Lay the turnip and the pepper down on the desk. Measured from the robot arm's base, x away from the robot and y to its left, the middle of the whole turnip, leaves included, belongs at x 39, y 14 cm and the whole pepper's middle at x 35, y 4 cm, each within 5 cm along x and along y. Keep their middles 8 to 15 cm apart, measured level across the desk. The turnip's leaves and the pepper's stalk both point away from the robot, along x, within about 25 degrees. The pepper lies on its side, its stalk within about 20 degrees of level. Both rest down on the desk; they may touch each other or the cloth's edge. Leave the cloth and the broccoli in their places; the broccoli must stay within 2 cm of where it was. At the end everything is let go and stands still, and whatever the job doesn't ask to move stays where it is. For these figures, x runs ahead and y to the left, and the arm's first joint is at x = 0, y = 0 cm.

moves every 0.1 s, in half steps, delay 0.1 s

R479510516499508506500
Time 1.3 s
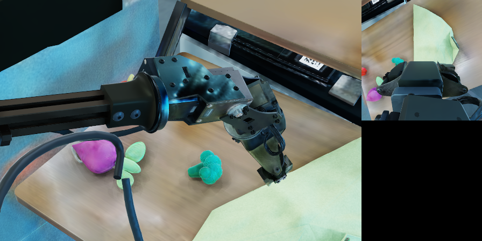C543 R520617357528587541451476584053

R453522532497516514500
R440526546495516514500
R436530548493514515500
R442526543495510512500
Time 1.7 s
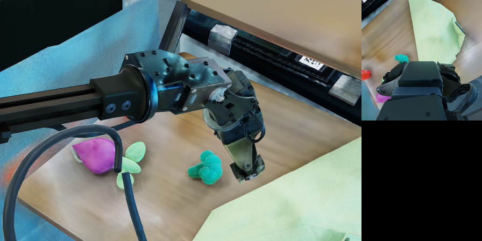C543 R513621362524591534467475591053

R441526541495512512500
R440530544495516512500
R441528541495512512500
R439530540493512513500
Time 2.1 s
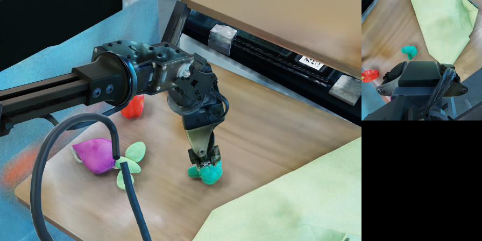C543 R503625370520594529483475595053

R437532540491516513500
R441530537491512513500
R441528537493512513500
R439528540491516511500
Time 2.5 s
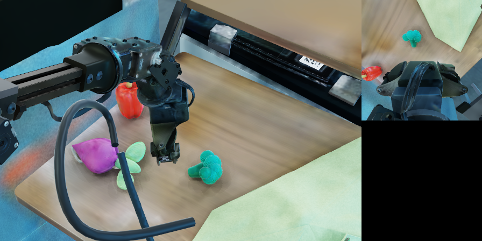C543 R492631377514597521499479598053

R443526537491514509500
R443528537491514511500
R439530540491518511500
R445528535491514509500
